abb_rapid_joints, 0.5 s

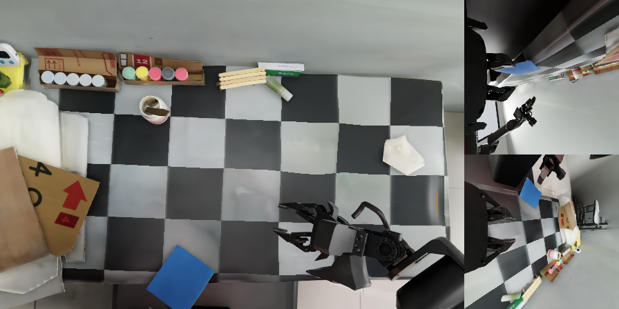R joints 55 -57 -5 -133 -14 13 35, 210 -182 165, 24 72 -66, 95 -32 0, 40. L joints 25 42 -91 -78 116 -56 -65, -11 121 41, 73 -67 -12, -8 -26 96, 46. Camera 306 -57 862, 6 -4 -100, -8 -100 4
T_ROB_R: MoveAbsJ [55.1,-57.1,-5.5,-133.4,-14.5,13.5,35.3], vmax, fine, tool0;
T_ROB_R: g_MoveTo 40.4;
T_ROB_L: MoveAbsJ [25.4,41.6,-91.2,-78.4,116.5,-55.6,-64.7], vmax, fine, tool0;
T_ROB_L: g_MoveTo 46.5;

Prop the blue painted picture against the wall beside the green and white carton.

T_ROB_R: MoveAbsJ [54.4,-57.1,-4.7,-133.6,-14.4,14.0,35.1], vmax, fine, tool0;
T_ROB_R: g_MoveTo 40.3;
T_ROB_L: MoveAbsJ [23.5,31.8,-85.9,-58.3,127.4,-36.2,-83.4], vmax, fine, tool0;
T_ROB_L: g_MoveTo 46.1;
